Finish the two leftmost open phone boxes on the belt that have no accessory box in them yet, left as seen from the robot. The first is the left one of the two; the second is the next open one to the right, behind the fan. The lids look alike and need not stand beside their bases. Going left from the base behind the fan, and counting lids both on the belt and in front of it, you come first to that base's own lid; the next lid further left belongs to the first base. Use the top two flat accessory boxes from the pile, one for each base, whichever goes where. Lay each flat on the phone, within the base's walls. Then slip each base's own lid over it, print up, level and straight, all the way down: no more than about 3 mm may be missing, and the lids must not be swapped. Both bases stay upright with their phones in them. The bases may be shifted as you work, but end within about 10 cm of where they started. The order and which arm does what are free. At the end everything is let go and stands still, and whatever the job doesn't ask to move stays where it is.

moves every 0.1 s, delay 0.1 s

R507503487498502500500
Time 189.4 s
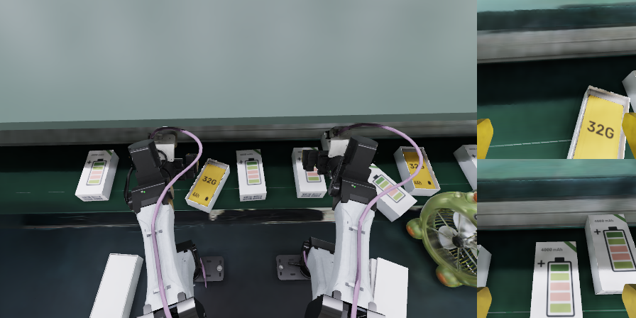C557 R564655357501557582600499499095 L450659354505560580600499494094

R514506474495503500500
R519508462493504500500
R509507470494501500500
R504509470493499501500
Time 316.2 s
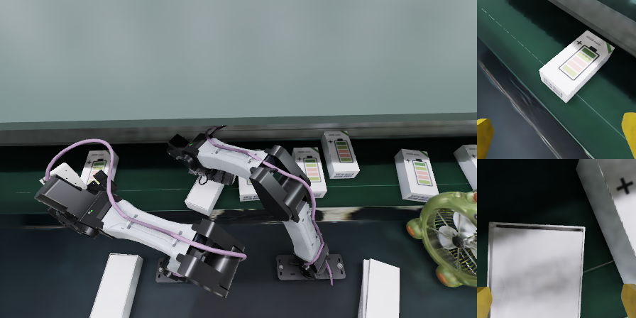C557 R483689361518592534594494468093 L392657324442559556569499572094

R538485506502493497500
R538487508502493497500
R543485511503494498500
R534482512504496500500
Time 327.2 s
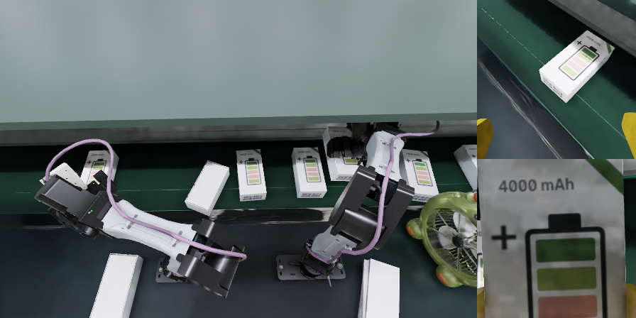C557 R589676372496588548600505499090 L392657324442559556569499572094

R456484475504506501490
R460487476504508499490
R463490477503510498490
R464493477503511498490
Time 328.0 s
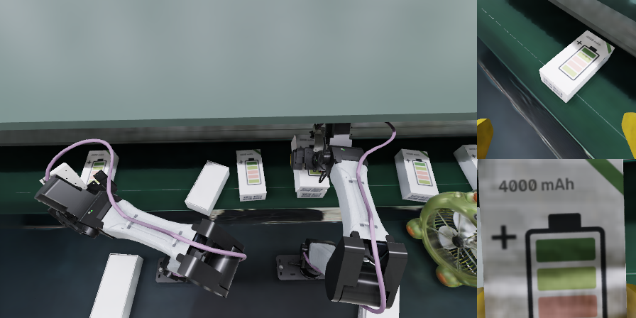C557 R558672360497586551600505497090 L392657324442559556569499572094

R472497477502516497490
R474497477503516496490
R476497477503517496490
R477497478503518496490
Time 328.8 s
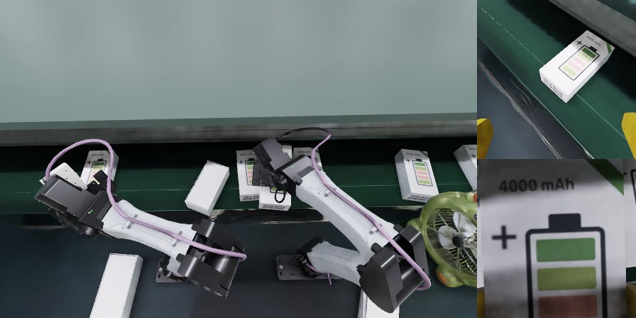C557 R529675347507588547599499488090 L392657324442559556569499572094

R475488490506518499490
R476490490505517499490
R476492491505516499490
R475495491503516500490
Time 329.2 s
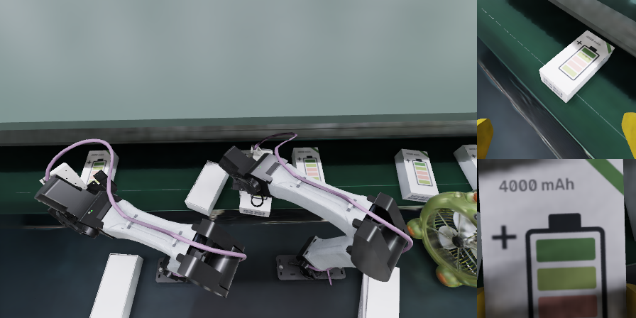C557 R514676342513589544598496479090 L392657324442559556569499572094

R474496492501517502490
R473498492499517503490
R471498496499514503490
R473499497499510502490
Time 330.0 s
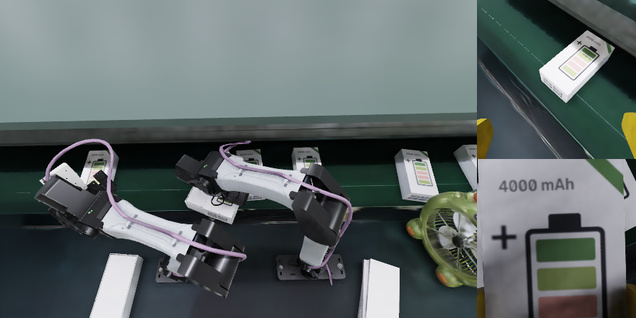C557 R492681340517592536593498463090 L392657324442559556569499572094

R495494505502503499490
R498494504502502499490
R498493504503502499490
R500492504503502499490
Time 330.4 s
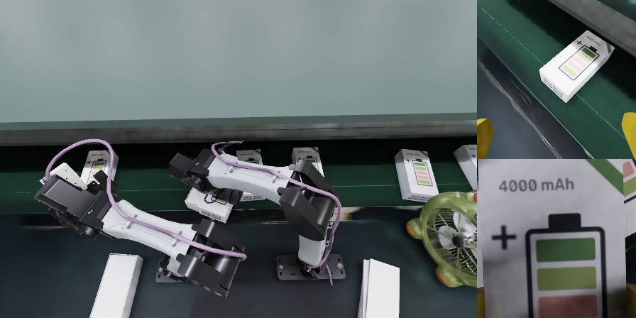C557 R488683342517592534592498461090 L392657324442559556569499572094

R499492505503502499490
R498492505503502499490
R501492504503502499490
R504491502503502499490
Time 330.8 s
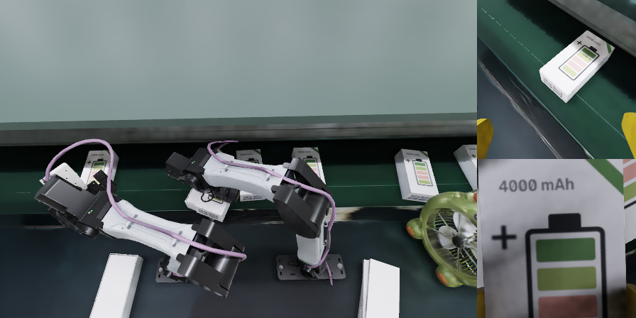C557 R485684343517592534592498461090 L392657324442559556569499572094

R506490501503502499490
R506490501503502499490
R506490501503501499490
R506490501503501499490
R506490501503501499490
R505490502503501499490
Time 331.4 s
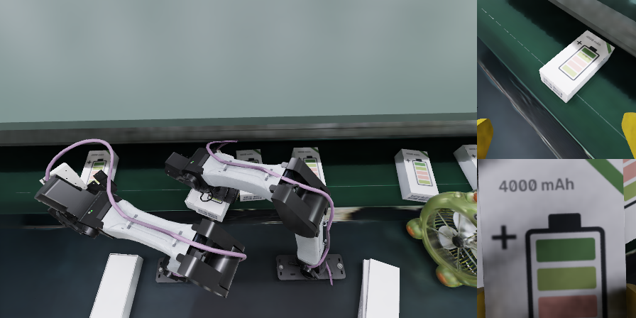C557 R485684343517593534592497460090 L392657324442559556569499572094

R504491502503501500490
R503492502
R502493501
R501495500
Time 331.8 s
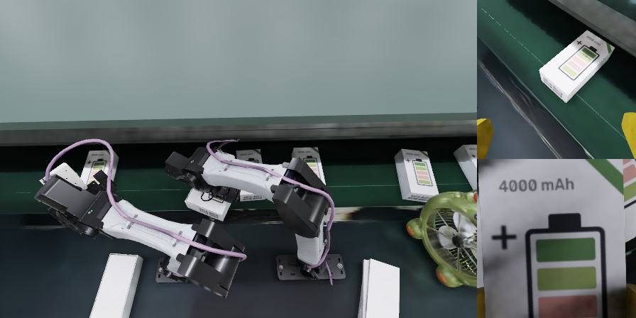C557 R486682343518592535591497459090 L392657324442559556569499572094

hold
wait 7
R491501503503499503490
R482501506506499506490
R475500509508499509490
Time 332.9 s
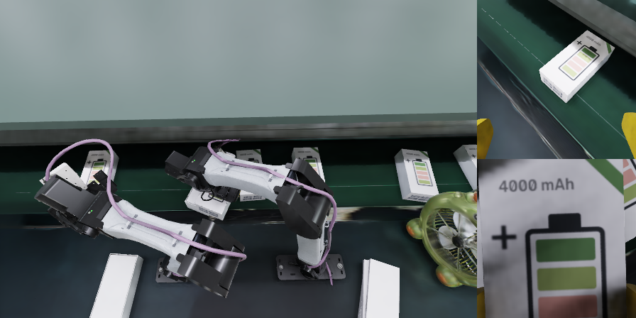C557 R486681343518591536591499459090 L392657324442559556569499572094

R471501512510500510490
R475505513509501509490
R478509512507501507490
R485515510504501504490
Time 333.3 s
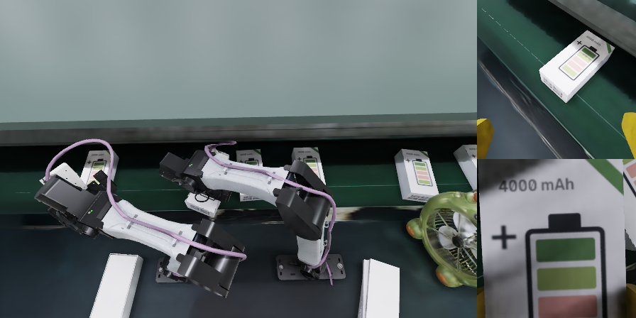C557 R479680345508589544591511461090 L392657324442559556569499572094

R490520508
R493522507
R494521508
R494517509
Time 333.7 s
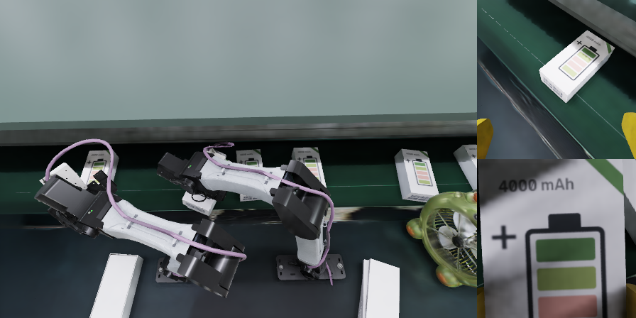C557 R476681347505588547591515461090 L392657324442559556569499572094

R494514510
R495512511
R494509513
R495506515
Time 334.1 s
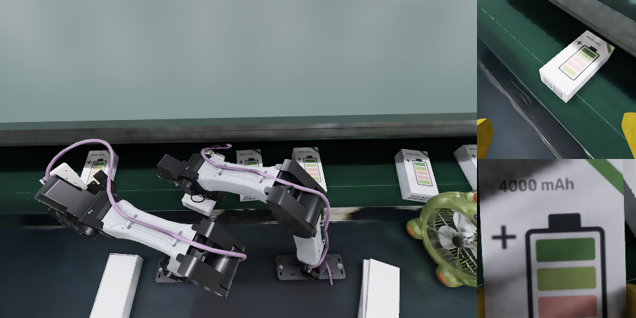C557 R476684347507588546591514461090 L392657324442559556569499572094

R495505516
R496506513
R495507510
R495507508
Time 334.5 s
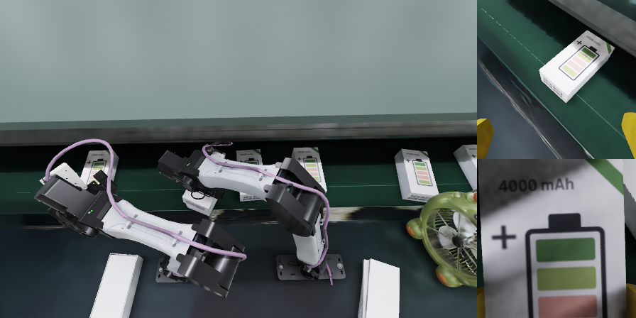C557 R476683350507588547591514460090 L392657324442559556569499572094

R495507507
R495507507
R495507507
R495507506
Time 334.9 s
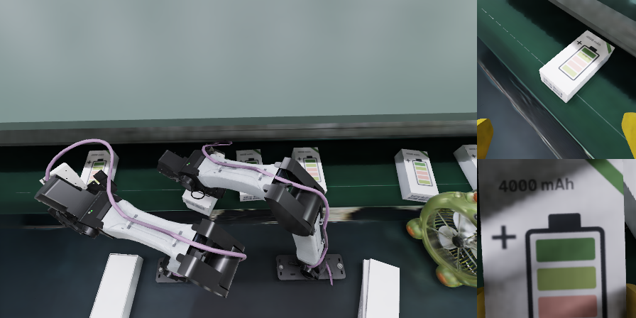C557 R475684350507588547591514461090 L392657324442559556569499572094

R497504504
R497500502
R497499502
R497499502
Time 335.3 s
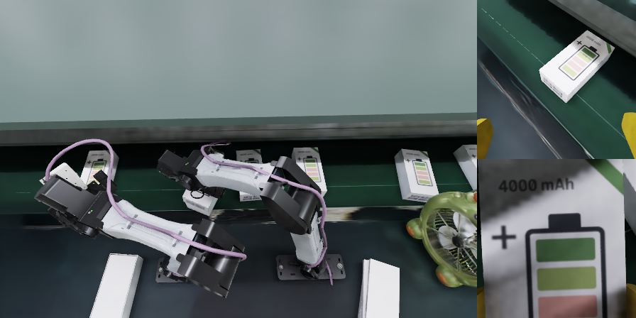C557 R475686351508588546591513461090 L392657324442559556569499572094

R497499502
R497499502
R498499501
R498499501
R498499501
R498499501
R498499501
R498499501
R497499502
R496499504
R496501504500500499490
R496503504
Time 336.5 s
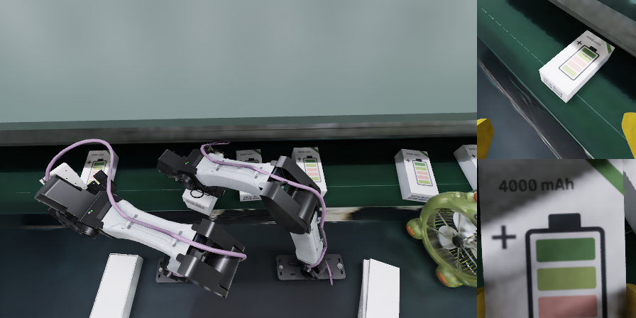C557 R475685352507588546591513461090 L392657324442559556569499572094

R496505503499501497490
R497507503498501497490
R497508503497501496490
R498509503497501496490
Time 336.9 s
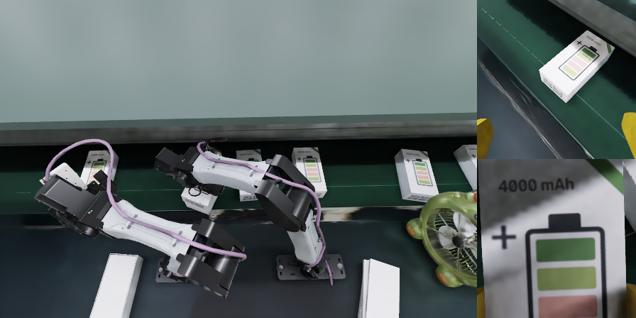C557 R474686353510589545592509461090 L392657324442559556569499572094

R498509502496501496490
R498510502496502495490
R499512501496502495490
R499514501496502496490
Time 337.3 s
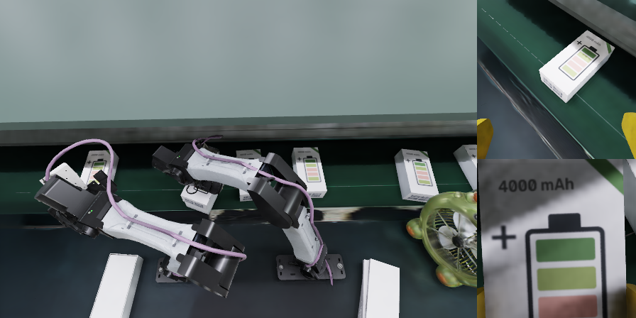C557 R473687353514590541592503461090 L392657324442559556569499572094

R500513500497502497490
R500515500497502497490
R500518500496502497490
R500518499496502497490
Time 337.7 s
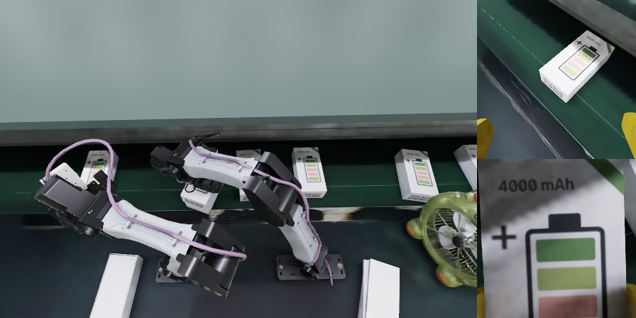C557 R472688354516591539592500461090 L392657324442559556569499572094

R500517499497502498490
R501516499498502498490
R501516499
R501516498
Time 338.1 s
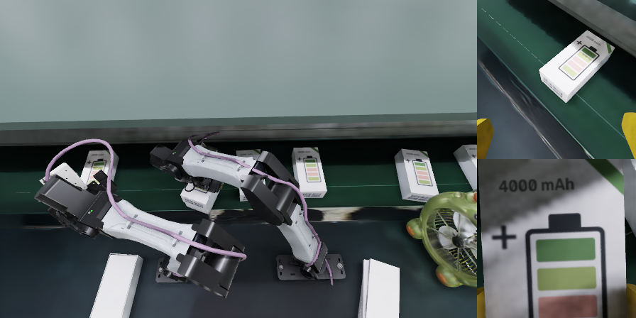C557 R472688354517591537592498462090 L392657324442559556569499572094

R501516498
R501516499
R501515498
R501515498
R501510498
R502503498
R502500497
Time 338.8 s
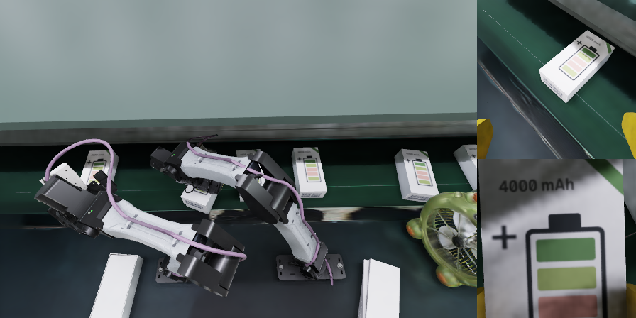C557 R472692354519591536592496461090 L392657324442559556569499572094

R502499498
R502499498
R502498498
R502498498
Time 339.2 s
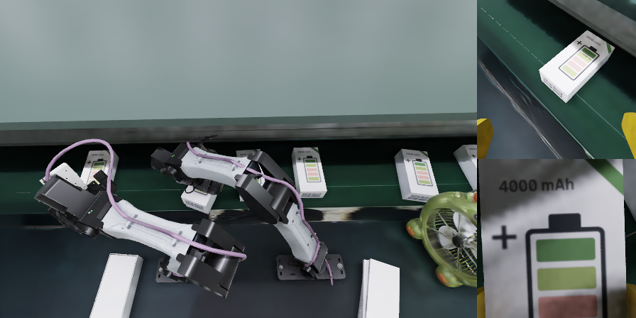C557 R472693354519591536592497460090 L392657324442559556569499572094

R502498498
R502497499
R502497499
R502497499
R500503499501500501490
R498508500
R498508500
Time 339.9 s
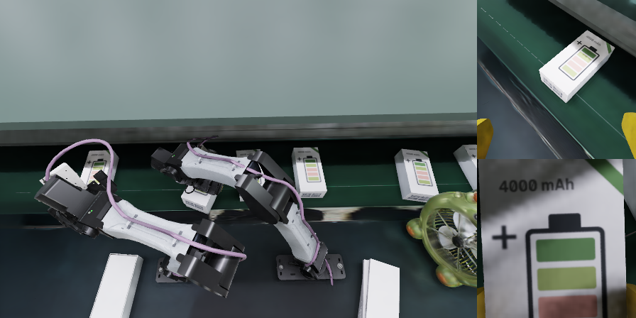C557 R472693354519591536592497460090 L392657324442559556569499572094

R498508500
R498510500
R498512500501499501490
R498512499
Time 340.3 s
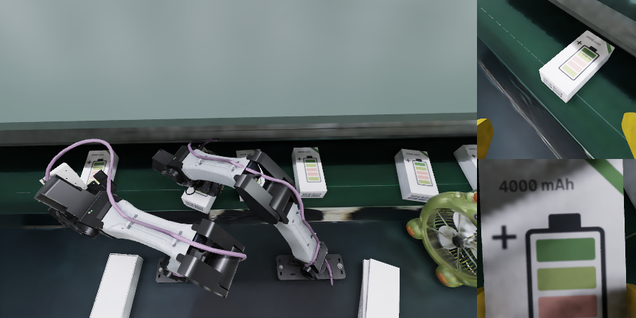C557 R472695354518591537591498459090 L392657324442559556569499572094

R499512499500498499490
R499510498
R500510497499498498490
R500510497499498498490
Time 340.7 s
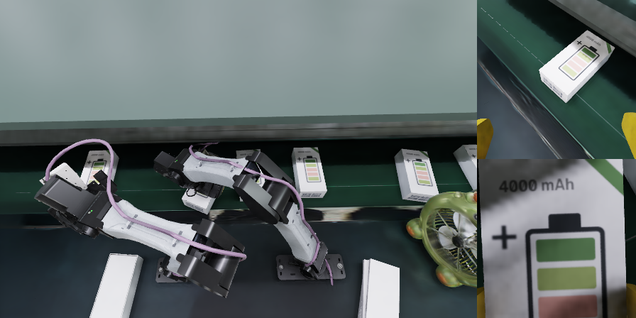C557 R472698354517591537591500458090 L392657324442559556569499572094

R500509497499498498490
R500508497499498497490
R500507498499498497490
R500507498499498497490
R500507498499498497490
R500507498499498498490
R500507498499498498490
R500507498499498498490
R500507498499498498490
R500507498499498498490
R500507498499498498490
R500507498499498498490
R501504499499499499490
R502501501500500500490
R502501501500500500514
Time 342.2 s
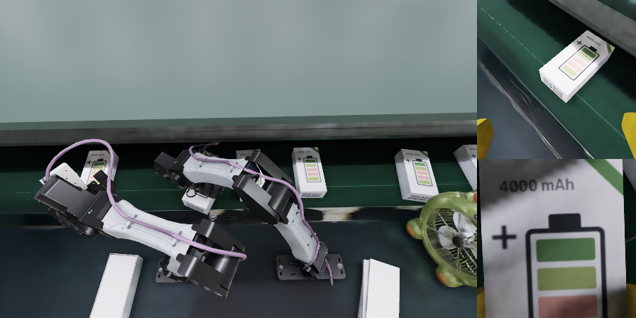C557 R472698354517591538591500458090 L392657324442559556569499572094

R502501500500500500505
R502501500
R503498500
R504494500
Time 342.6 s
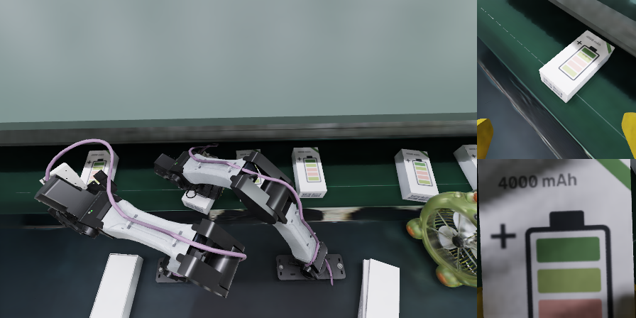C557 R471700354517591538591501458093 L392657324442559556569499572094

R505494500
R507482498499500498500
R509471497498500497500
R513459496
R516450497500500501500
R528451492
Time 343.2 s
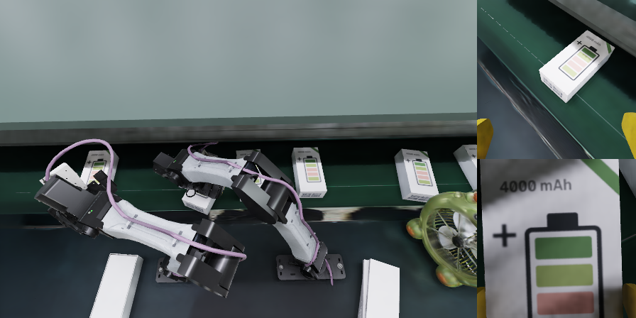C557 R472698354519591537591498458093 L392657324442559556569499572094

R536455488
R539465486499499498500
R530478490498499497500
R525484493
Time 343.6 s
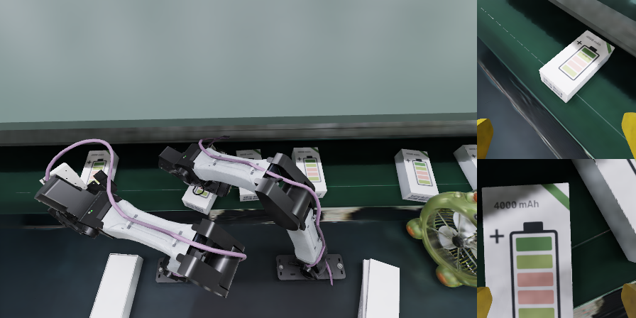C557 R480686351516591538591501458093 L392657324442559556569499572094

R523485493
R524482493499500500500
R521480494
R518482495
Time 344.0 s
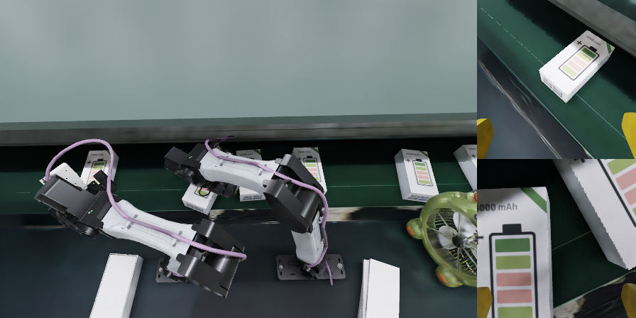C557 R485684349518591537591499458093 L392657324442559556569499572094

R516485495
R515486495
R516486495
R516485495
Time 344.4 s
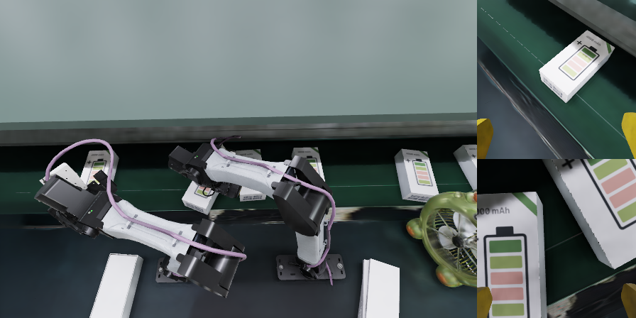C557 R487682348518591538591500458093 L392657324442559556569499572094

R514487496
R511489497
R509490497
R508491497
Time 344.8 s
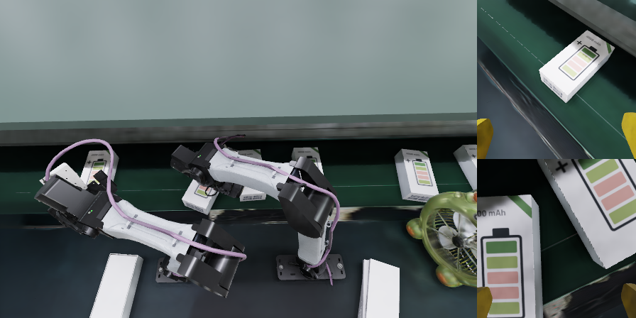C557 R489681347518591538591500458093 L392657324442559556569499572094

R508491497
R508491497
R507492498
R505495498
R502498498
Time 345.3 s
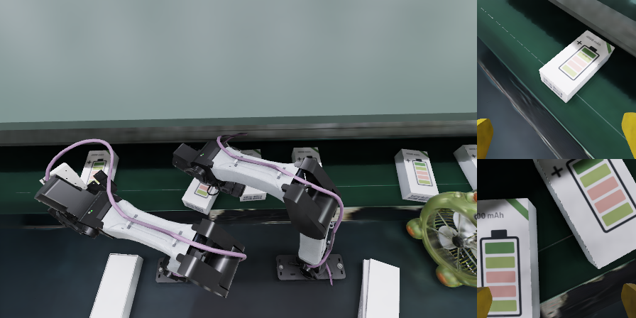C557 R490679347517591538591500458093 L392657324442559556569499572094

hold
hold
hold
hold
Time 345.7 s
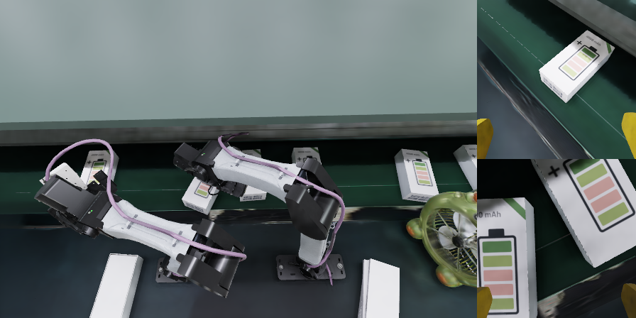C557 R491679347518591537591499459093 L392657324442559556569499572094

hold
hold
hold
hold
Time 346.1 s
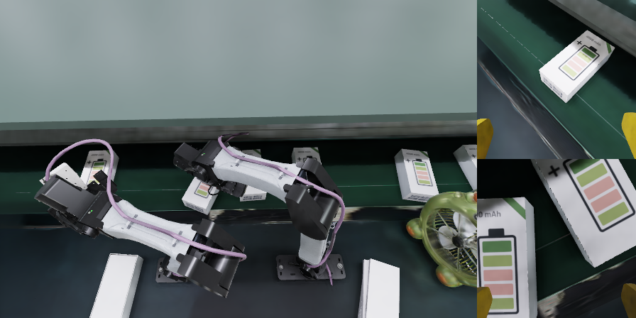C557 R491679347518591537591499459093 L392657324442559556569499572094

hold
hold
hold
hold
